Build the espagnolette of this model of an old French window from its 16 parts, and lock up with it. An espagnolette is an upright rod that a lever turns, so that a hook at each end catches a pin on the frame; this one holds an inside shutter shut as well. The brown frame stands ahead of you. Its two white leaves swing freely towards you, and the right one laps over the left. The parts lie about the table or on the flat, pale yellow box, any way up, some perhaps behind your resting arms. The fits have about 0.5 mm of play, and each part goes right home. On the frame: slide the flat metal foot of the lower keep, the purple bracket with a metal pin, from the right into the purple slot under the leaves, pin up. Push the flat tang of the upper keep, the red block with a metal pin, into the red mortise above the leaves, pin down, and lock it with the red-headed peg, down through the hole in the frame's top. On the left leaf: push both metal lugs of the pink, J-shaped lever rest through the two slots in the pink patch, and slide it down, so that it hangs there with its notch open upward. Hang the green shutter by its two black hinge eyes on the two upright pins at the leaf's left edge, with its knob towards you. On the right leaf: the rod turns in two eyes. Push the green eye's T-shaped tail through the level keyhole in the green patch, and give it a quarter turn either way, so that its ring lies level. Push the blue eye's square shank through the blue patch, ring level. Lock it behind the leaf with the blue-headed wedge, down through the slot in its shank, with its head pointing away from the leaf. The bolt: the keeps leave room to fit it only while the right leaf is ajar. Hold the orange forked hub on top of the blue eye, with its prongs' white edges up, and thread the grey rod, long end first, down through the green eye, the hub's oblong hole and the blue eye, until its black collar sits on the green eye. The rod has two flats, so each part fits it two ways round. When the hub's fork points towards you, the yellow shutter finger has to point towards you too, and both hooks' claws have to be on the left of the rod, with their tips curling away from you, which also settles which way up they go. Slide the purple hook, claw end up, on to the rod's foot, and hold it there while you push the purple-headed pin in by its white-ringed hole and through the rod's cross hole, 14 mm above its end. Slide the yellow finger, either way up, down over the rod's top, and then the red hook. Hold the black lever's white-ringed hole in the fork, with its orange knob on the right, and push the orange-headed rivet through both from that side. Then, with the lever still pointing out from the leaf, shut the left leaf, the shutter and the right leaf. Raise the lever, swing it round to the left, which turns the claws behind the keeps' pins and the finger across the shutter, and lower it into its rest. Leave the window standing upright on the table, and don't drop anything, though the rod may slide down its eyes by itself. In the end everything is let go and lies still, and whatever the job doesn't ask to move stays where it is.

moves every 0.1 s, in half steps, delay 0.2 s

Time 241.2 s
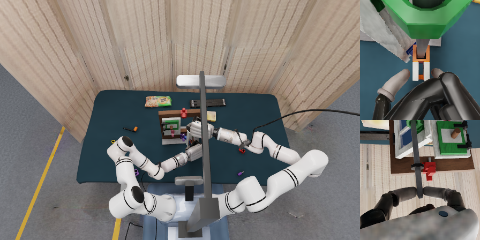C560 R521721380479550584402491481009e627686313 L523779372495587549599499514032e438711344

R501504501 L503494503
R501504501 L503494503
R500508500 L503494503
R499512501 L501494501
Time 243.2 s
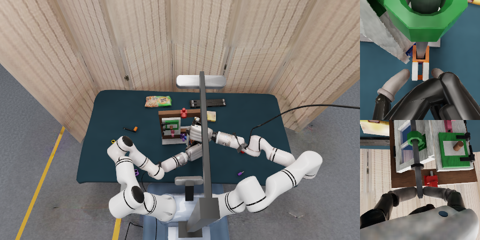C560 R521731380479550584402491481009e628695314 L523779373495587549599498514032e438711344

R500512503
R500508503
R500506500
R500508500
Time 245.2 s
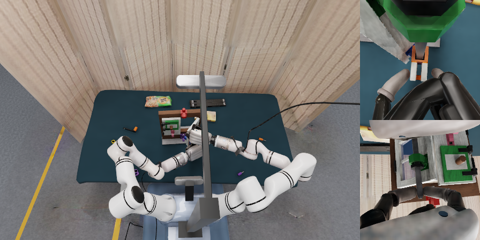C560 R521741380479550584402491481009e627703314 L523779373495587549599498514032e438711344

R500502503
R500504503
R499506501
R499504499
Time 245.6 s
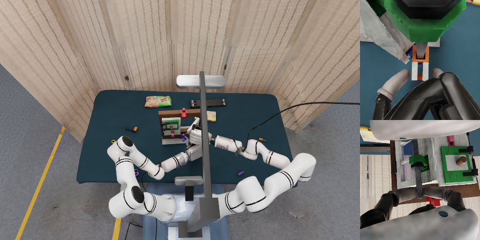C560 R522741381479550584402491481009e627703314 L523779373495587549599498514032e438711344

R500504500
R500504500
R500504500
R501504501
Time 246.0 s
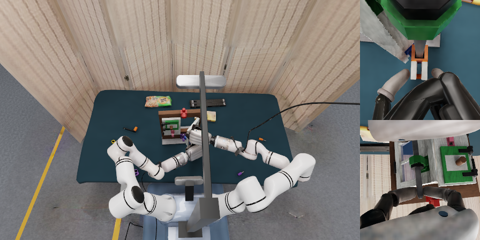C560 R521741380479549584402490481009e627704314 L523779373495587549599498514032e438711344

R501504501
R500504500
R500504500
R501504501
R503504500500500500527 L500486494
R503504500500500500527 L501474486
R501504501499502499517 L501468483
R499500501500500500505 L501468483
R502488485 L497472481501504504500
R507480469 L491478478501508507500
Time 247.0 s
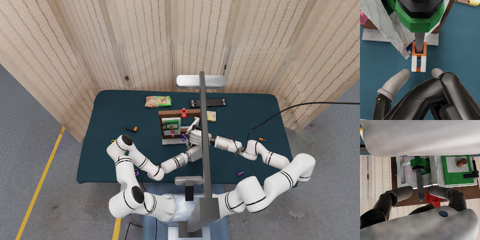C560 R522742380479550584402491481025e628703313 L523773369495587549599498513033e437708345

R520474460 L480498481499516517500
R532474458 L473516482500524524500
R549492480 L468520486502524526500
R562512503501502501500 L472516487502522523500
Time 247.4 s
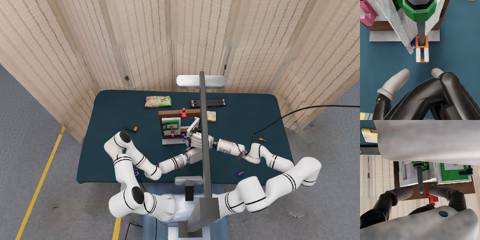C560 R525738372478550584402490481025e630700307 L520771365492586550600508502033e436700345

R566524513 L476512489501518518500
R554534497500508503500 L476512489501518518500
R547546484498516504500 L475514487502520520500
R543554479494520505500 L474514489502518520500
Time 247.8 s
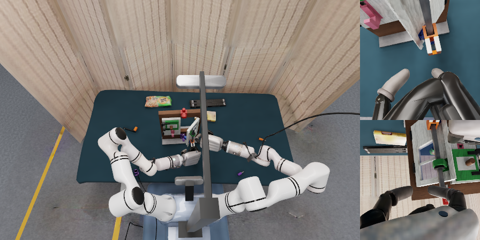C560 R537742373480548585402490483025e632698299 L516774362487584552597522488033e434690344

R542552478494522505500 L472514490501518518500
R544554477496522504500 L474514489499518520500
R542554478494522503500 L471514492500518521500e505464493
R542552478494524503500 L473512492501518518500
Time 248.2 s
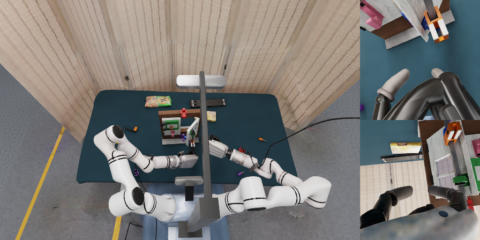C560 R545751369490550586401487496025e633705288 L511776359484583554592532477033e433684343

R545554478494526503500 L472514493502520520500
R544552477493524504500 L473514494501518518500
R542550475494524503500 L473512494501518518500
R542550475494526503500 L471512494499520520500
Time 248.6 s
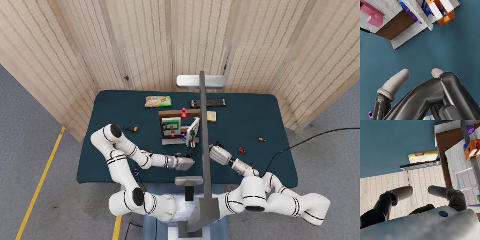C560 R554762365504553585402485514025e630712274 L506779357481580556583544466033e433678342

R538546479493524501500 L472512496501518518500
R538546476494524500500 L469512499502518520500e446532479
R541550474494526500500 L468514491498520521500
R536544478493524501500 L470512497499516517500
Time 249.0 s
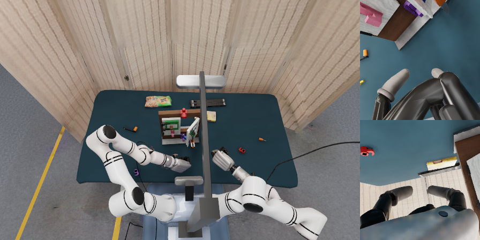C560 R562771360518556581406485531025e624718262 L502782355478578559571554455033e428678339

R535540479496524501500 L469516487494512517500
R539548475494528500500 L467514490496520520500
R532542476494522500500 L471512492496514517500
R532540479494524500500 L471512489495514518500e511492506
